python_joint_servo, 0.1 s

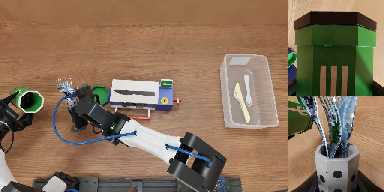R joints 61 107 72 5 -2 35, 271 224 165, 40 76 -51, 58 -64 -51, 37. L joints 53 69 45 -25 58 -76, 285 391 196, 87 -24 -42, 49 43 76, 72. Camera 53 -32 861, 35 1 -94, -1 -100 -1
right.servo_j([1.061, 1.872, 1.253, 0.089, -0.029, 0.611])
right.gripper.move(0.037)
left.servo_j([0.934, 1.212, 0.782, -0.436, 1.007, -1.327])
left.gripper.move(0.072)

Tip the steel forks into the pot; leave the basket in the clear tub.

right.servo_j([1.066, 1.758, 1.206, 0.048, -0.125, 0.684])
right.gripper.move(0.000)
left.servo_j([0.844, 1.167, 0.713, -0.340, 0.959, -1.437])
left.gripper.move(0.031)
